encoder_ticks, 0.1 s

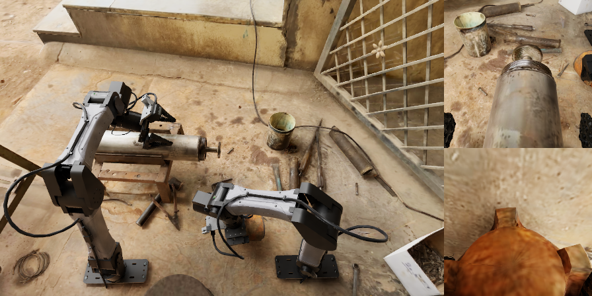R joints 66 99 66 -70 7 -28, 117 -96 63, 2 -25 -97, 100 8 0, 89. L joints -6 110 110 -80 65 79, 364 122 282, -2 -90 -43, -100 3 0, 93. Camera -151 -36 938, 56 -1 -83, -2 -100 -1
2803,3171,2799,1252,2127,1727,89,1984,3302,3301,1142,2782,2946,93

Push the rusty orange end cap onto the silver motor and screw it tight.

2742,3023,2755,1287,2069,1638,82,1984,3302,3301,1142,2782,2946,94
